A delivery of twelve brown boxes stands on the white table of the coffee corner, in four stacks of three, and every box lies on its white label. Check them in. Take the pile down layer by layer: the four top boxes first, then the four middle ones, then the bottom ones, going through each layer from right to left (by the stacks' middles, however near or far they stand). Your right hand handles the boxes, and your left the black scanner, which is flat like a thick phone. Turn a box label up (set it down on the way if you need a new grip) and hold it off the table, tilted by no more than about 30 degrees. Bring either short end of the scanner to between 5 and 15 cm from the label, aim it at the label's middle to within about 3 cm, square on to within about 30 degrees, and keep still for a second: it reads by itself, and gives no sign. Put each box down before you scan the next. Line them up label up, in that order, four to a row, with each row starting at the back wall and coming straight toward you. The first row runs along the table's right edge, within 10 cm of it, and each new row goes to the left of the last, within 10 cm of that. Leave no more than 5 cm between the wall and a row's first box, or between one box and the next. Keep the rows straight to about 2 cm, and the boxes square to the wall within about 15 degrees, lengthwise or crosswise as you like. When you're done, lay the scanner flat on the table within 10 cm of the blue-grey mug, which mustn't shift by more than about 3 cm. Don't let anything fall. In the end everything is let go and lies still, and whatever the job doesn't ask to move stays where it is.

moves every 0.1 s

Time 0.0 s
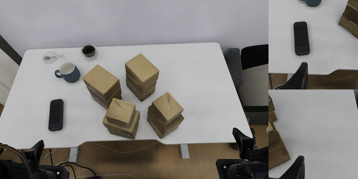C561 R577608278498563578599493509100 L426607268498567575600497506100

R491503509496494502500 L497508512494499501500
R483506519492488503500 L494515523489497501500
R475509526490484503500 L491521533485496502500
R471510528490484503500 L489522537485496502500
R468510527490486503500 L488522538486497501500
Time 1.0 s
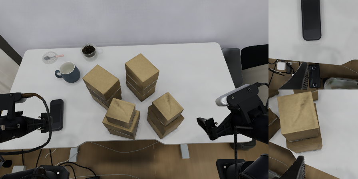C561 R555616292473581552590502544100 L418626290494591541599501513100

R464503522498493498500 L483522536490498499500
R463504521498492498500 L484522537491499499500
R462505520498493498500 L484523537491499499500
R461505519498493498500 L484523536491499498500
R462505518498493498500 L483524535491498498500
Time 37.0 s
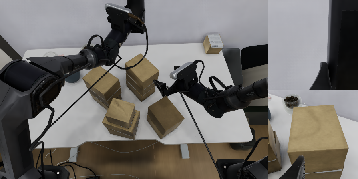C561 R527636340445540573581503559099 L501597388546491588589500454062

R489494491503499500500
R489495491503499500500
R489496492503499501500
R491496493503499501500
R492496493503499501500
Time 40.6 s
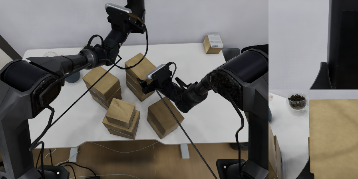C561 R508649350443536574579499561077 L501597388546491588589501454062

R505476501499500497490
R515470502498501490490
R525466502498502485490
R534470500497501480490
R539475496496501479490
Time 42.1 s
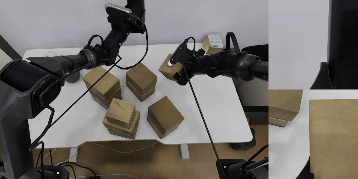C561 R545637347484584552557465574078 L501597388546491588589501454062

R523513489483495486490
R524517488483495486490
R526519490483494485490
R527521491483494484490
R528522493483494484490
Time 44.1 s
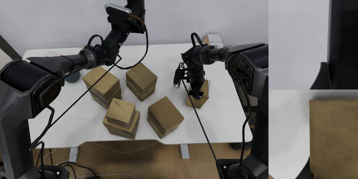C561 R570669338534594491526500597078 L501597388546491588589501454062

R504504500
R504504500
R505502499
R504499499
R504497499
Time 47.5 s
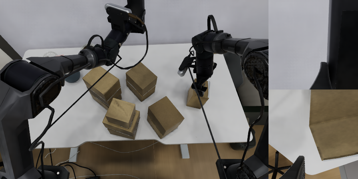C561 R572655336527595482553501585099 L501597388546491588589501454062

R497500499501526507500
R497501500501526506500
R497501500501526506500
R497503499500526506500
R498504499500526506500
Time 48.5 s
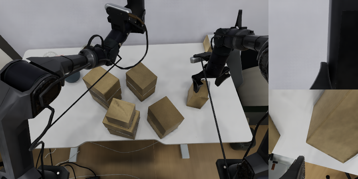C561 R574655334498596473595510529099 L501597388546491588589501454062

R498504498497526507500
R498504498497526507500
R498504497496526506500
R497503497496526506500
R498503498496525506500
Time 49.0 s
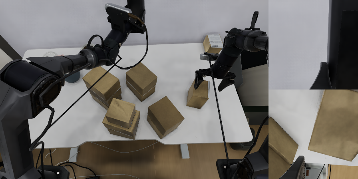C561 R574656333483595473598516494099 L501597388546491588589501454062

R498503499495525507500
R498502499495525507500
R498502499495526507500
R498501499494526507500
R498501500494526507500
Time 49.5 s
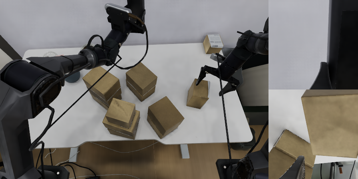C561 R575656332467591476589521460099 L501597388546491588589501454062

R499501501494525507500
R499501500494525507500
R499501500493525507500
R499500501493525507500
R499500502493525507500
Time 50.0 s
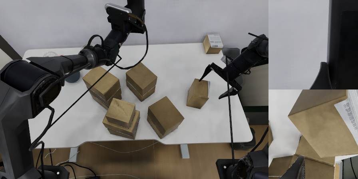C561 R576655332454587482569522431099 L501597388546491588589501454062

R499500502493525508500
R500499503493525508500
R500499503493525508500
R501499504493525508500
R501499504493525507500
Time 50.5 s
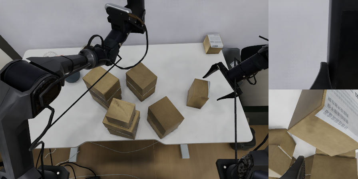C561 R577654333442581491540518410099 L501597388546491588589501454062

R502499505493525507500
R502499506493525507500
R503498506493525507500
R503498507493526507500
R504498507493526507500
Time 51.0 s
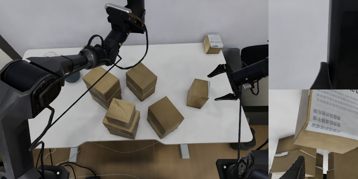C561 R578654333434575502507509401099 L501597388546491588589501454062

R504497508494525507500
R505496508494525507500
R505495508494525507500
R504497506496518504500
R502498506498510502500
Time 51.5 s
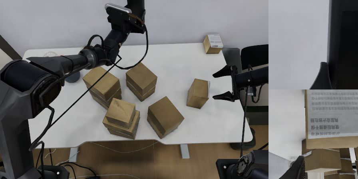C561 R580653335431571515478499402099 L501597388546491588589501454062

R501498505500505501500
R501498504501503500500
R501498504
R500499504
R500499503
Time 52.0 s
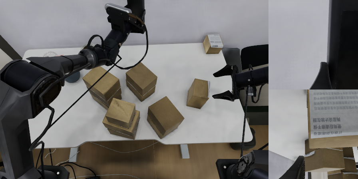C561 R580653335431571517475499403099 L501597388546491588589501454062

R500499502
hold
hold
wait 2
R496511501
R492522502
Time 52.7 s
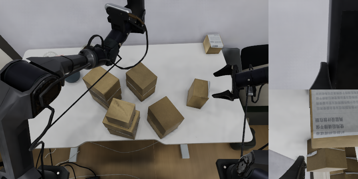C561 R580653336432571518473499404099 L501597388546491588589501454062

R488530503
R485535502
R483535503
R482534503
R482533503
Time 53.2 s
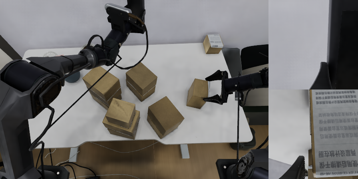C561 R575666338432571519472499404099 L501597388546491588589501454062

R482532503
R487522502
R492513500
R496506499500499501461
R498504499500499501461
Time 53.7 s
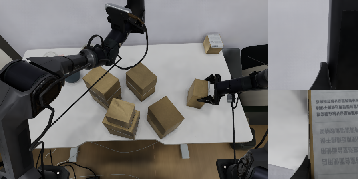C561 R571672338432571519473499404083 L501597388546491588589501454062

R498504498500499501476
R498503498500498501481
R498503498499499501482
R498503498499499500482
R498491498500497499490
R497480498501495497490
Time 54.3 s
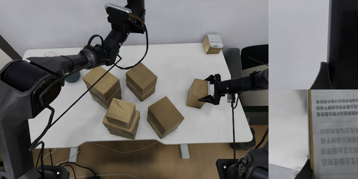C561 R571672338432571518474500404079 L501597388546491588589501454062

R497479498503491492490
R497480499506487487490
R498484501508485484490
R499487501509484483490
R501488502510484483490
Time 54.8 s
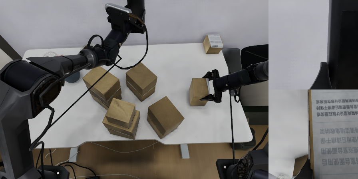C561 R570667338442580513492510401079 L501597388546491588589501454062

R501488503510484483490
R502488504511483483490
R502487505511483482490
R502487505511483482490
R502487505511483482490
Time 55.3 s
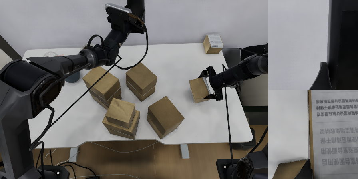C561 R570666338458590511519521404079 L501597388546491588589501454062

R503487505512484482490
R503487506512484481490
R503487506513484481490 L514502496498503499490
R503487506514484482490 L527504492497507498490
R503488505515484483490 L538505488496510497490
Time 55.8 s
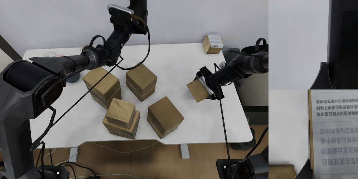C561 R569664337475596515546526415079 L505598386549492587587499451062

R503488505515484483490 L543505486495511496490
R502488506516483483490 L543505485494511496490
R501488507516483483490 L541504485494510496490
R500489507517483484490 L539505485494510497490
R499490508517483484490 L539505484494510497490
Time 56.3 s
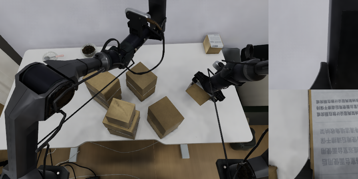C561 R569664335490596526569526432079 L522601380561495579579492439062

R499491508518483484490 L538505483494510497490
R498491509518483485490 L538505482494510497490
R498490510519483486490 L538505481494510497490
R498489510519483486490 L538505480493509497490
R498488511519482485490 L537505479493509498490
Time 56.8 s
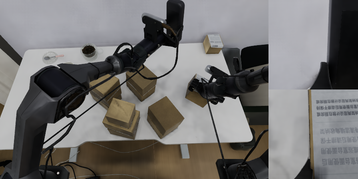C561 R569666334499591541587521456079 L537604373571499570569484430062

R497488511518482485490 L536505478493509498490
R497489510518482486490 L535504478494508498490
R497490509518483487490 L535504477494508498490
R497490508514488491490 L524502485495505499490
R496489509513488492490 L521502486495505499490
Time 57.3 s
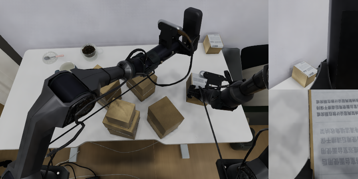C561 R569666334503583556597511478079 L551607364578503562561477424062

R495489509512488493490 L519501487496505499490
R495490508512488493490 L519501487496504499490
R495490508511491495490 L514500490497503499490
R495489508510492496490 L512500491497503499490
R495489508510493496490 L511499493498502499490
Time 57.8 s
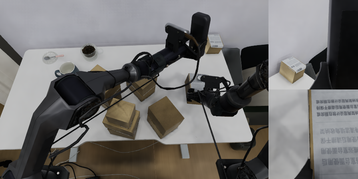C561 R568666334502578562599505490079 L557609360581505558557474422062

R495489508509493496490 L510499493498502499490
R496489508509493497490 L510499493
R496489508508493497490 L509498494498502499490
R495489508508494497490 L508498494
R495489508508494498490 L508498495498502499490
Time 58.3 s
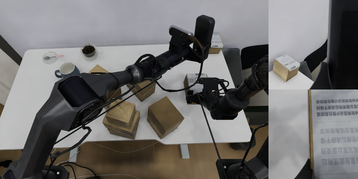C561 R568666334501576566600500498079 L560610358583506556555472421062

R496489508508495498490 L507498495
R496489507507496499490 L505497497
R496489507507497500490 L503497499
R496489508506498500490 L502496500
R496489508506498500490 L501496500
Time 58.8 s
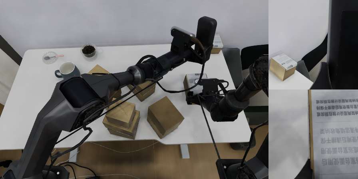C561 R568666334501574567600499500079 L561610356584506555554472421062

R497489508506498501490 L501496500
R497490507505499501490 L501497500
R498492505504499501490 L501497500
R499494503 L501498500
R500496502
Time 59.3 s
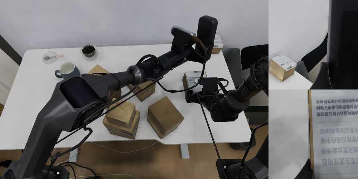C561 R566664336499571570600499503079 L562609356584506555554471421062

hold
hold
hold
hold
hold
hold
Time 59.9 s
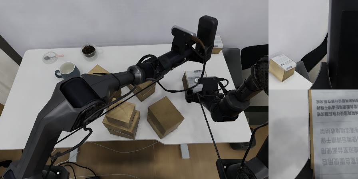C561 R566664336499571571600499503079 L562609356584506555554471421062

hold
hold
hold
hold
hold
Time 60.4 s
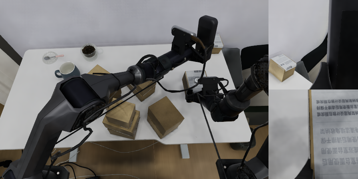C561 R566664336499571571600499503079 L562609356584506555554471421062

hold
hold
hold
R509503510 L489497509501497501490
R517505520 L479495518503495501490
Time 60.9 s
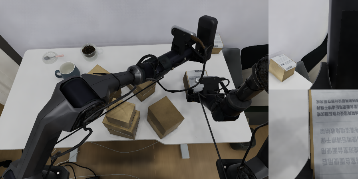C561 R568664337499571571600499502079 L561609357583506555554471421062

R524507529 L469493525505493501490
R525509532499499500490 L463489529507491501490
R525510532 L460484530508491500490
R526511532498499501490 L461481528509491499490
R526511531 L462481525509491499490
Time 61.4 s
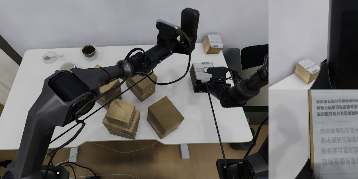C561 R579666350498570571600500502079 L547608368576504565564477427062

R527511531 L463482522509491500490
R527510531 L462483521508491501490
R528510531499498501490 L461483522508491501490
R528510531 L459483521509491501490
R528510531 L459484520509491501490
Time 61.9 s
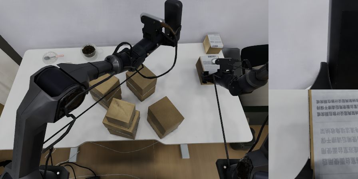C561 R590670363496571571600502503079 L533605376568500573573485433062

R528510531 L458485519508490502490
R528509531 L459485518508490502490
R529508531 L458485517508490502490
R529508531 L457485516508490502490
R529508531500500499490 L457485515508490502490
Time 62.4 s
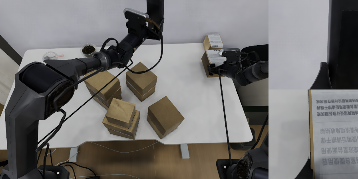C561 R601673376496571570600503504079 L517602383558497582581492442062

R529508530 L457486514508489503490
R521505521 L469487509506492502490
R519506517500501498490 L472488507506493502490
R517508516500501497490 L474489505506494502490
R517509517500502497490 L474490505506494502490
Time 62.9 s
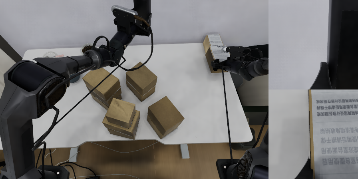C561 R609676384497570571600501504079 L506600387550494587587498450062

R513506513 L479490504505495502490
R509508509 L486491502503497501490
R506509507 L491492500503498500490
R504510507 L494493499
R504510507 L496494498
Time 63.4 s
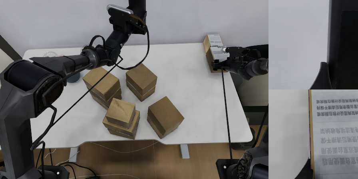C561 R610680386497571570600501503079 L502599388547493588588500453062

R504507507 L496494498
R503506507 L496494498
R503506507 L497494499
R503506507 L497495500
R502503506 L498497500
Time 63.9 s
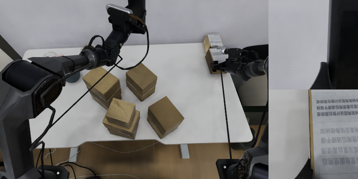C561 R611683387498571570600501503079 L501597387546491588588501453062

R502501506
R501499506
R501499506
R501499505
R501499505
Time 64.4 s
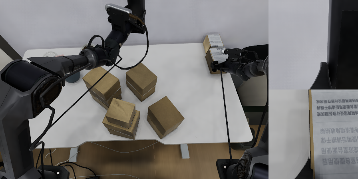C561 R611684387498571570600500502079 L501597388546491588589501454062

R501499504
R500499503
hold
hold
hold
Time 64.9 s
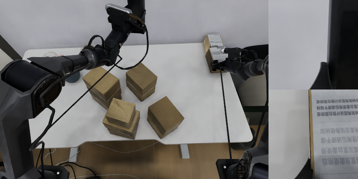C561 R611683388499571571600500502079 L501597388546491588589501454062

hold
R500500500500500500522
R500500500500500500522
R500500500500500500515
R499501498
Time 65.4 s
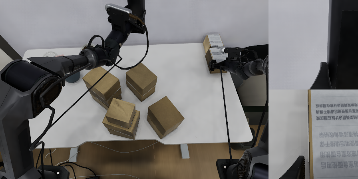C561 R612683389499570571600499502099 L501597388546491588589501454062

R499502498
R499502498
R499501498
R499488493
R499475487
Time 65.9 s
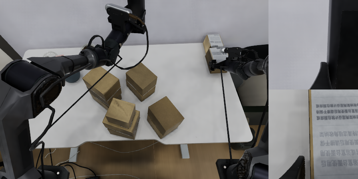C561 R611681388499570571600499502099 L501597388546491588589501454062

R498465483
R499462482499499500500
R490470479499496500500
R480479476498493500500
R471487474498491500500
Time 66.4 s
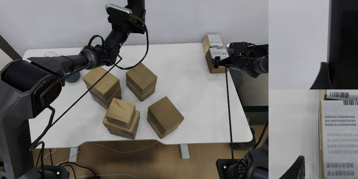C561 R607667381496570571600500506099 L501597388546491588589501454062

R465489475498489500500
R463489476498488500500
R461489476499487500500
R462489475499487500500
R463490475499488500500
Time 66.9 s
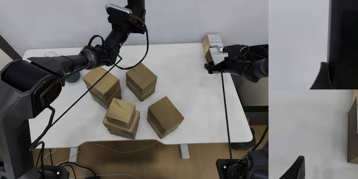C561 R593662371485571569598501521099 L501597388546491588589501454062

R463489475499488500500
R463489475500488500500
R463489474500488500500
R463489474500488500500
R463489474500488500500
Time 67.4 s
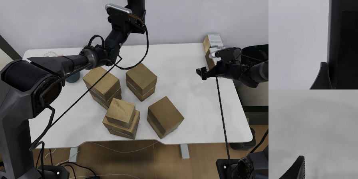C561 R579656361474571566594502535099 L501597388546491588589501454062

R463489474500488500500
R463489474500488500500
R464489473500489500500
R464490472500489500500
R464490472500488500500
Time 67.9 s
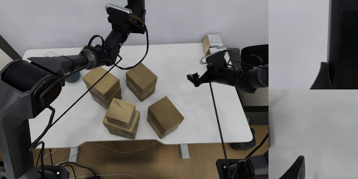C561 R565651351465570562588502548099 L501597388546491588589501454062

R464490473500488500500
R464490473500488501500
R464490472500489501500
R465490471500489501500
R465490471500489501500
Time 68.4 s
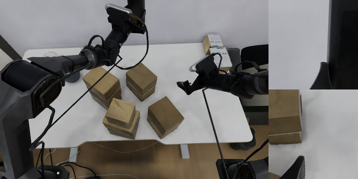C561 R550645341455568557579500562099 L501597388546491588589501454062

R466490471500490502500
R466490471500490502500
R466490471500489502500
R466490471500489502500
R467490471499490502500
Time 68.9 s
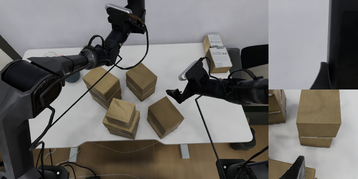C561 R536639331445565552569500573099 L501597388546491588589501454062

R467491470499490501500
R468491470500490501500
R470492470500490500500
R471493471500490500500
R472492472499491501500
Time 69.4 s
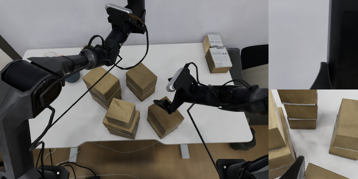C561 R521633319435562543555500583099 L501597388546491588589501454062

R472492471499490501500
R472492471500490501500
R472492471500490501500
R483497480500494500500
R485496484499496500500
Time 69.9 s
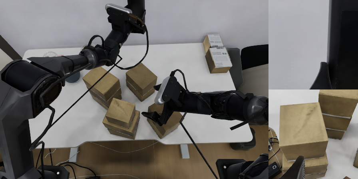C561 R510629308427560534542500591099 L501597388546491588589501454062

R485495485500496500500
R485495485500496500500
R489495492
R491495495500498500500
R491495496
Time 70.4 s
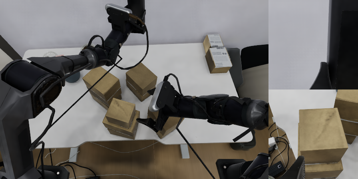C561 R505627302425559529537500593099 L501597388546491588589501454062

R491495495500498500500
R493496495
R494496496500498500500
R494497496
R494497497501498500500
